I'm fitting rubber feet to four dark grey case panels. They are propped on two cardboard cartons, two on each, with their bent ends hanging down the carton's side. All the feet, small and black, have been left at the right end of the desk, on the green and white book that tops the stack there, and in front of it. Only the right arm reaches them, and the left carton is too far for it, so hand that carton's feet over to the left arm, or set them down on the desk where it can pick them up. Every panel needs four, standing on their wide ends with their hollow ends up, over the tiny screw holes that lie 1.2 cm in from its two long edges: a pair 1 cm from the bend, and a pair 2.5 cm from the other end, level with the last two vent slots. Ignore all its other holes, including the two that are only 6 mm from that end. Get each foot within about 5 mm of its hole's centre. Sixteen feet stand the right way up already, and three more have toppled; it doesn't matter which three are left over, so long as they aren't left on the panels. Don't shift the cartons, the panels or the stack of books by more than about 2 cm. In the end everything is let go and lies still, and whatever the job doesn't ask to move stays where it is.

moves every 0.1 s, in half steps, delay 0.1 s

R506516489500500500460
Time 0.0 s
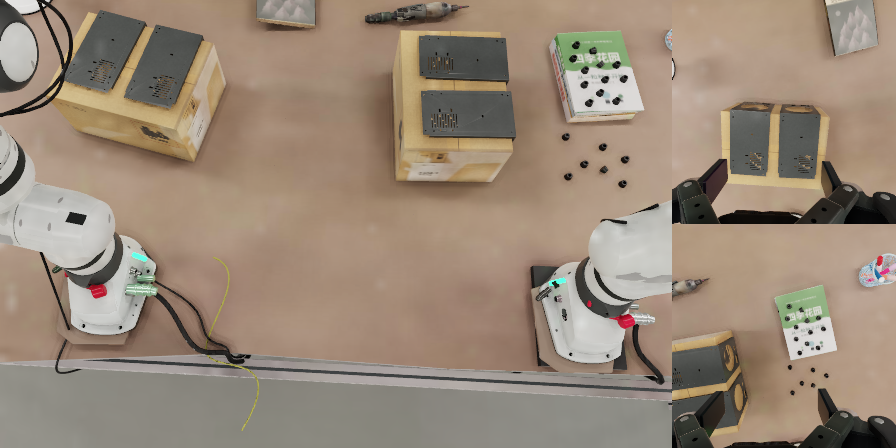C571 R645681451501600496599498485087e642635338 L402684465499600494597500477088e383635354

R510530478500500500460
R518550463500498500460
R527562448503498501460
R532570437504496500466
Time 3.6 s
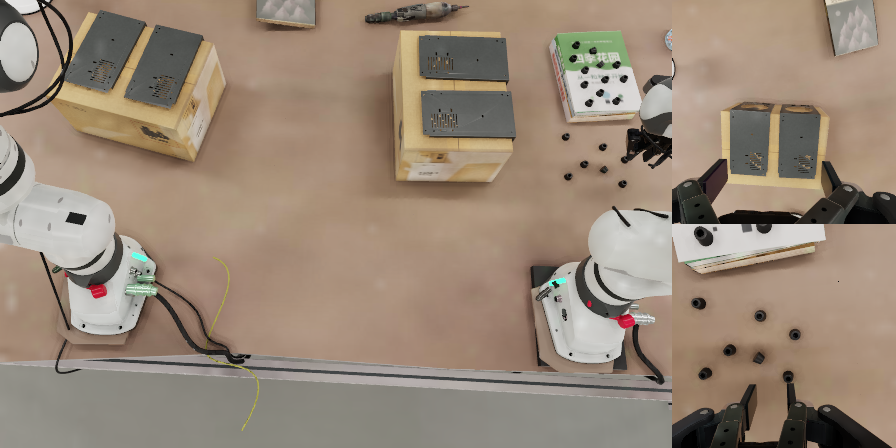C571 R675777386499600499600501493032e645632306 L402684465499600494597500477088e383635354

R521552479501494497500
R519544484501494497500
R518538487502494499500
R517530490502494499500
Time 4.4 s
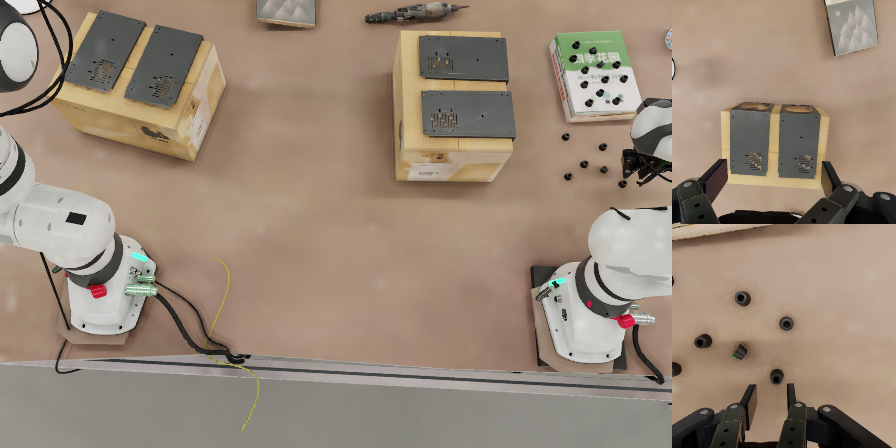C571 R678788381500600498600500495032e649632318 L402684465499600494597500477088e383635354

R506516499504496500500
R504516500
R503510501
R501506502
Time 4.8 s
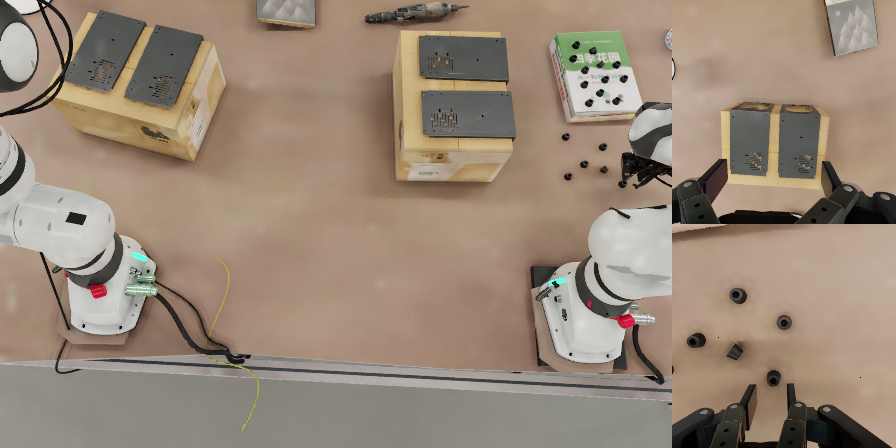C571 R679791380500600499600500496032e650632321 L402684465499600494597500477088e383635354

R502502504
R502500504
R502500504
hold
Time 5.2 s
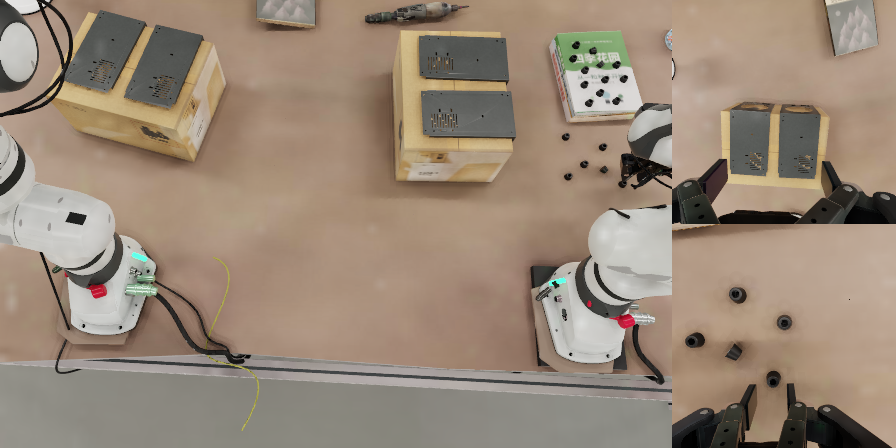C571 R679791380500600500600500497032e650632322 L402684465499600494597500477088e383635354

hold
hold
hold
hold
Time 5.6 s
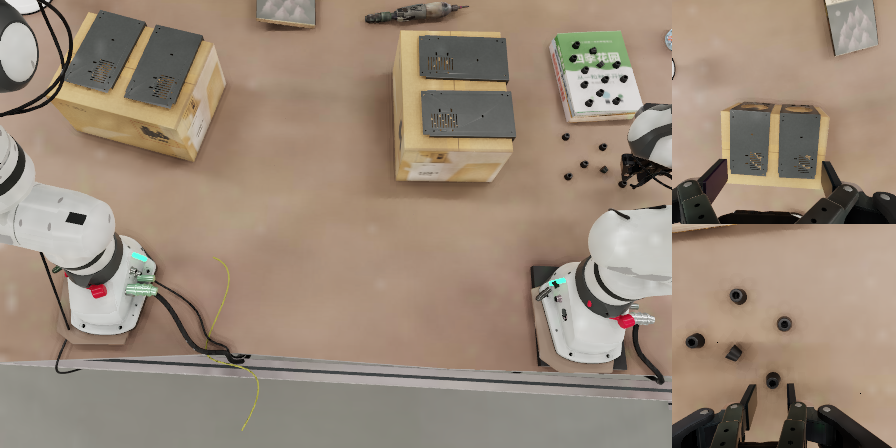C571 R679791380500600500600500497032e650632322 L402684465499600494597500477088e383635354

R500514500
R498524501
R500530500
R500532500
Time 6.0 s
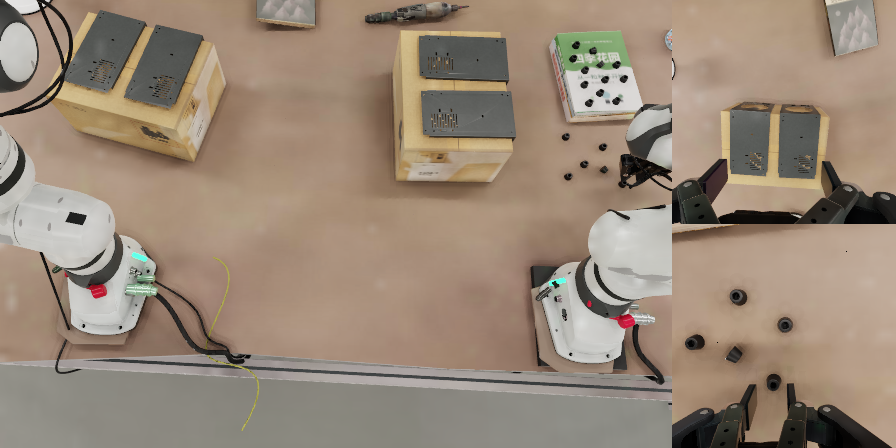C571 R679793381500600501600500497032e650633324 L402684465499600494597500477088e383635354

R502530499
R503526501
R503520503
R503518505
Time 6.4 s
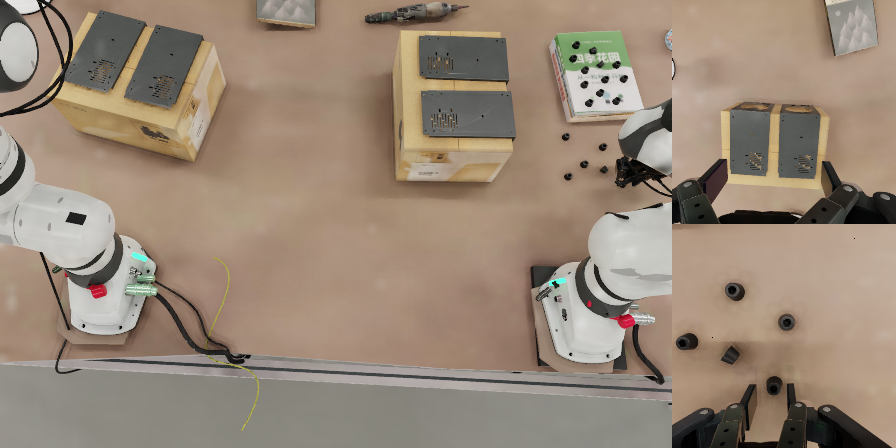C571 R678797380500600501600500497032e651634330 L402684465499600494597500477088e383635354

R502518508
R502516510
R501514513
R501510513
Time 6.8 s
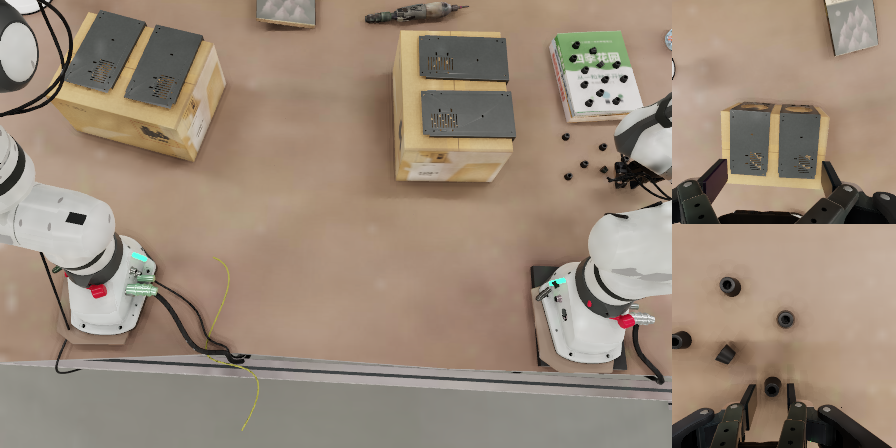C571 R679799379500600501600500497032e651635333 L402684465499600494597500477088e383635354

R501506513
R502502510
R502500510
R502500510
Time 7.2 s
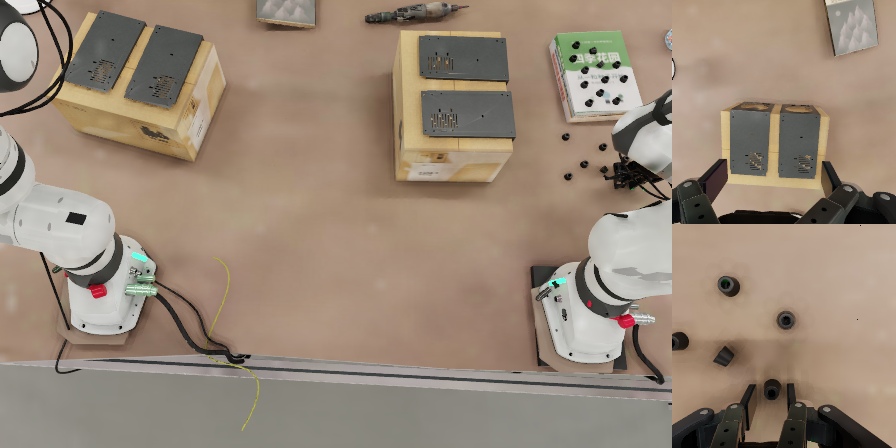C571 R679800379500600501600500497032e651635335 L402684465499600494597500477088e383635354

R502500508
R503500505
R501502502
hold
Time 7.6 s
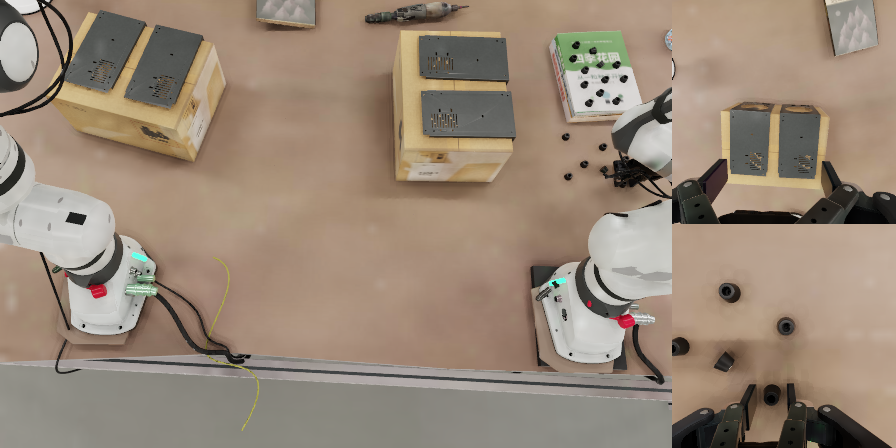C571 R679800381500600501600500498032e651635336 L402684465499600494597500477088e383635354

hold
hold
hold
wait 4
R497498499498500501467
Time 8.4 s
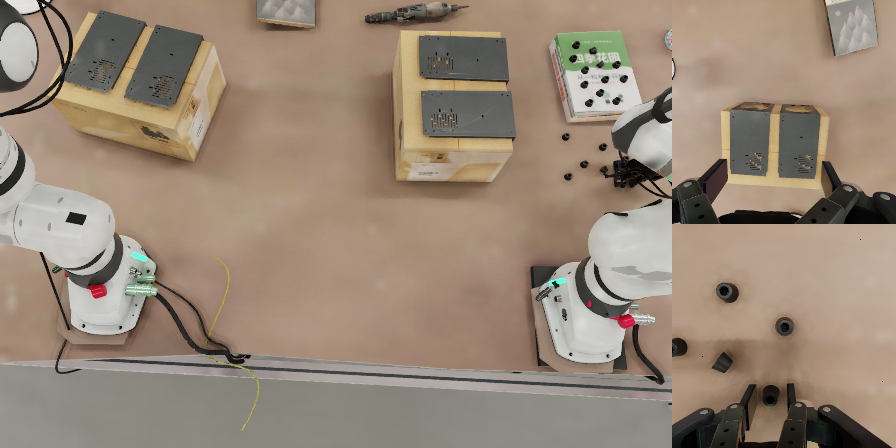C571 R679800381500600501600500497032e651636337 L402684465499600494597500477088e383635354

R500498500500500500467
R500498500500500500469
R500498500500500500479
R500498500500500500483
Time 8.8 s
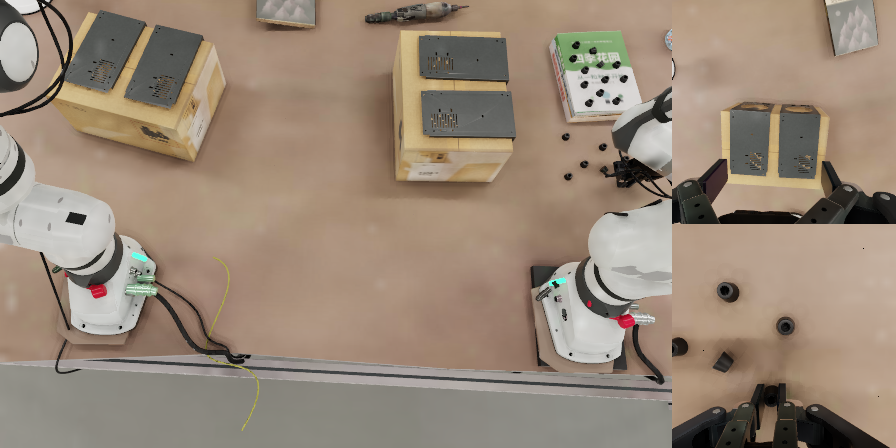C571 R679800381500600500600500497016e651636337 L402684465499600494597500477088e383635354

R500498500500500500483
R500498500500500500483
hold
hold
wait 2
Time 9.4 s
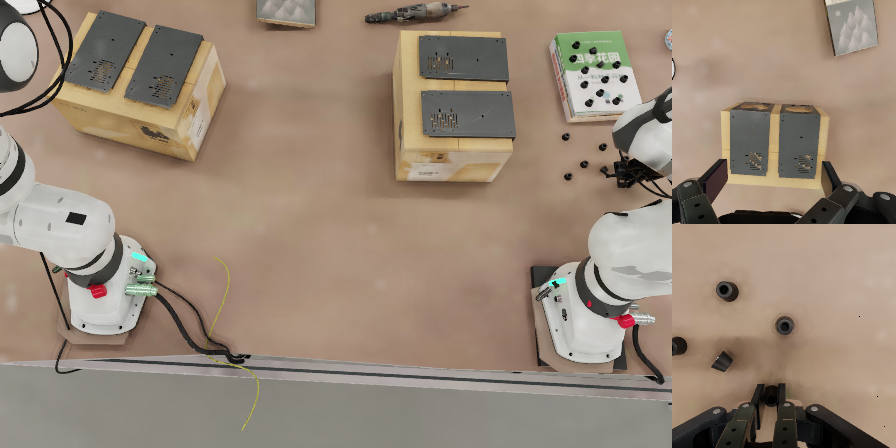C571 R679800380500600500600500498016e651635336 L402684465499600494597500477088e383635354

R488470503 L501512484500500500460
R480444505 L504522470500498500460
R462422509 L505532454502496499460
R445408510 L506534442504494500469
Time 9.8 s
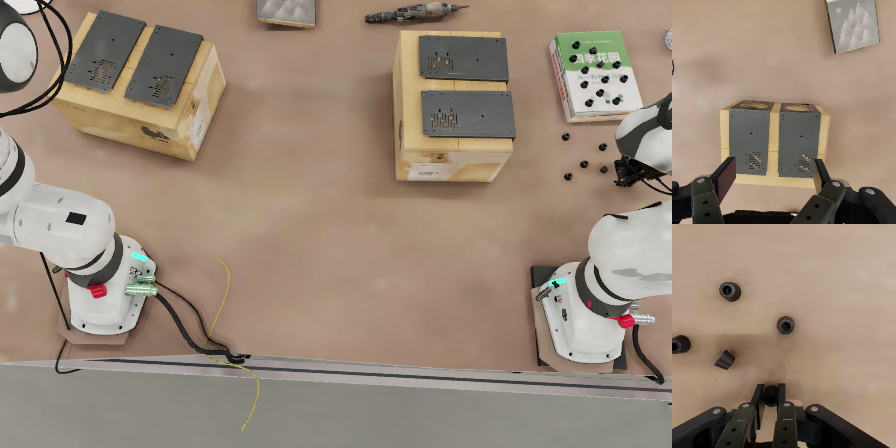C571 R679797381501600498600499498016e651634332 L402686464499600493597499477070e383635353

R435408508505502502490 L509532434504494500479
R424414507505502502490 L510538422504492500490
R418420505 L511546414504492500500
R418426505 L509550410506492499500
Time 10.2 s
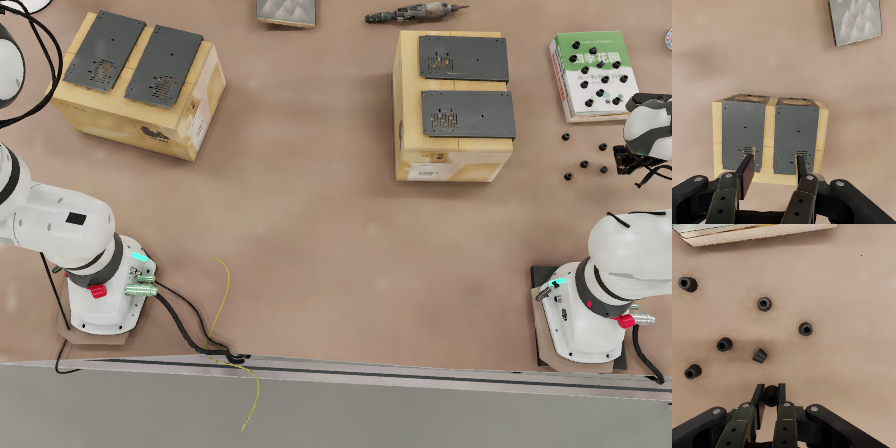C571 R671785383500600498600500497016e648632313 L403691457499600493598499479044e382632345

R416432504 L509554405506492499500
R412434505 L508556404506492499500
R411440503 L508556404506492499500
R408442505 L511558405506492499500
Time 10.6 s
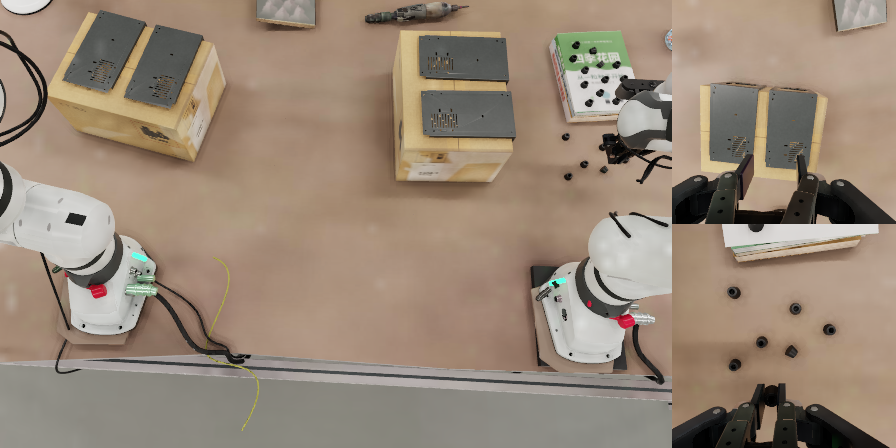C571 R661775385501600498600499498016e645632299 L404699446499600493598499482044e379630334

R405444504 L511558405506490499500
R407448503 L511558409506490499500
R406448506 L510560412508490498500
R406448506 L511562414508492498500
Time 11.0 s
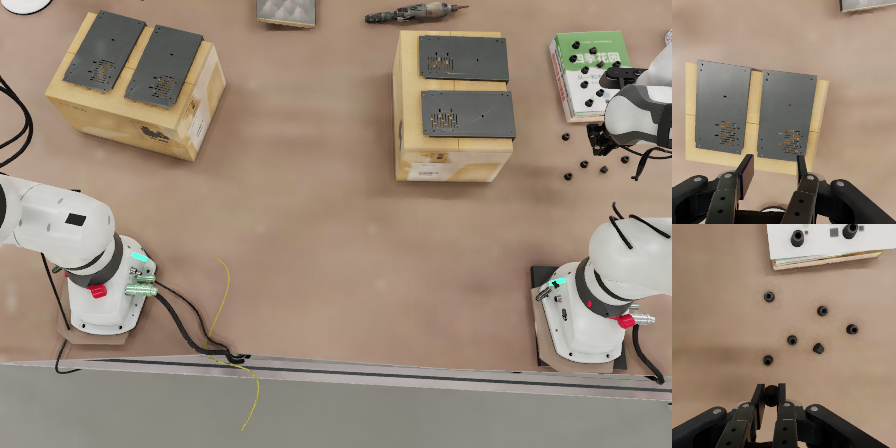C571 R648767386501600499600499498016e645635289 L405708435499600494599500485044e377630323

R408450510 L512560417508492498500
R405452509 L512556426507492497500
R403454509 L514552434507490497500
R403458509 L512546444507490497500
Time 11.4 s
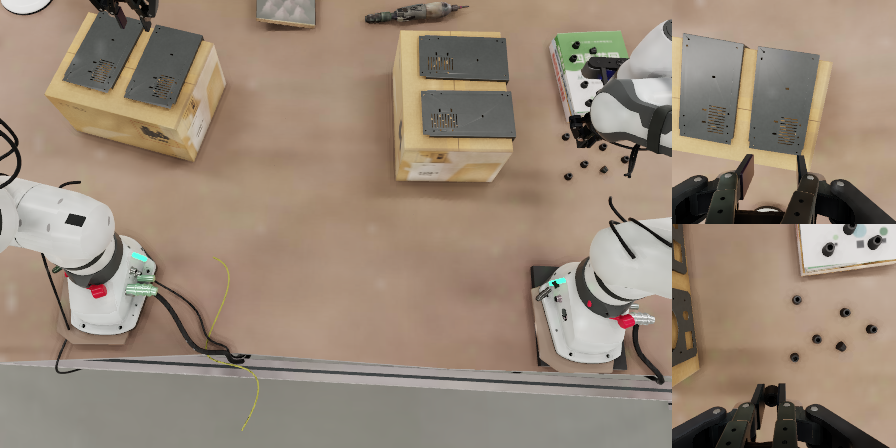C571 R636760387501600500600499498016e646637283 L406718425498600495599501488044e375631313

R400460508 L511542453507490497500
R398462508 L513538461507492497500
R399464505 L513534466507492497500
R396468504 L512528474505492497500
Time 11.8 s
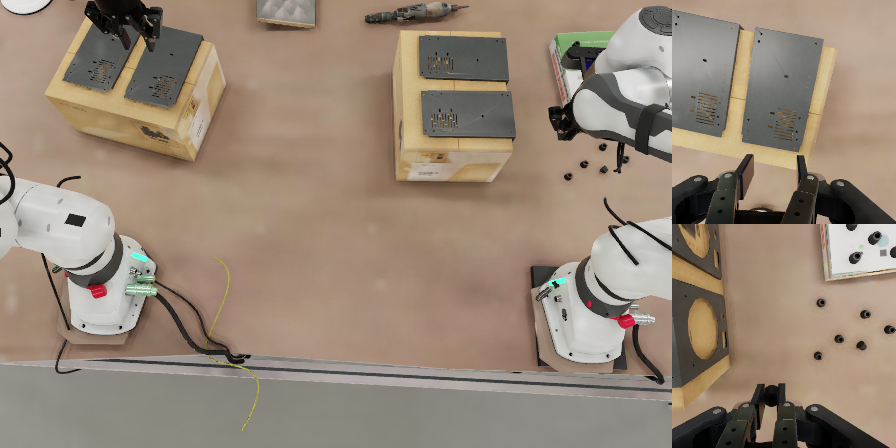C571 R623754388501600501600499497016e647637282 L406725419498600496600501491044e374632308

R394470505 L512522479505490497500
R396474504 L512518483505490497500
R392480504 L512512488505492496500
R389484503 L511508491505494496500
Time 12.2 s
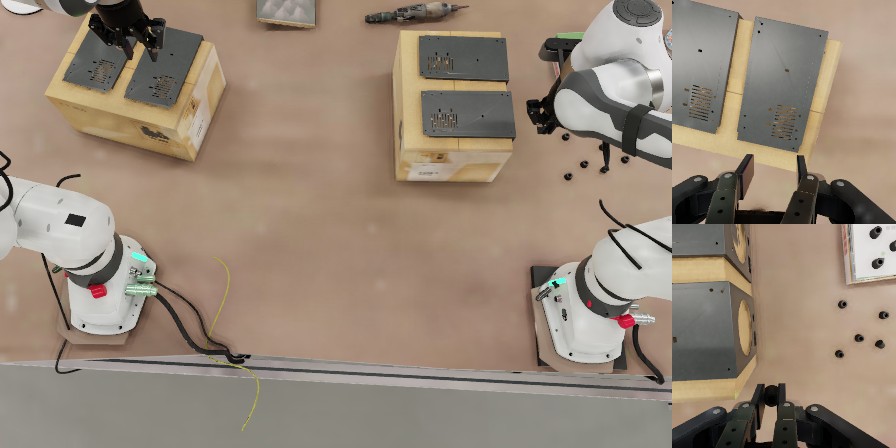C571 R610748388501600502600499497016e647637282 L406729417498600497600502494044e374632306

R389488503 L510504493505494496500
R386492502 L510500493505496497500
R384494503495500503490 L510498493505496497500
R385498500495500503490 L510496493505496497500
